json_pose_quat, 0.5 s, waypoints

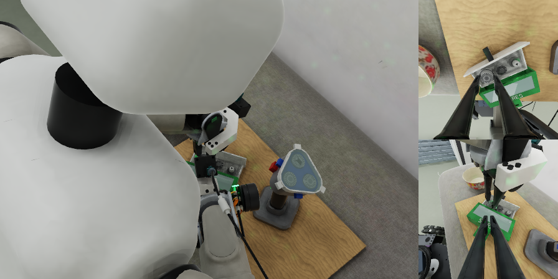R 204 78 75, 42 78 -47, 88 -47 0, 0. L 245 133 37, 0 0 -100, 3 -100 0, 23. Camera -46 -261 819, 34 44 -83, 79 -61 0
{"right": {"position": [0.204, 0.078, 0.075], "rotation": [0.262, -0.735, -0.442, -0.442], "gripper": 0.000}, "left": {"position": [0.245, 0.133, 0.037], "rotation": [0.002, 1.000, 0.017, 0.000], "gripper": 0.023}}

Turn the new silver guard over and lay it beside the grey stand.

{"left": {"position": [0.247, 0.131, 0.064], "rotation": [0.017, 1.000, 0.013, 0.005], "gripper": 0.000}}
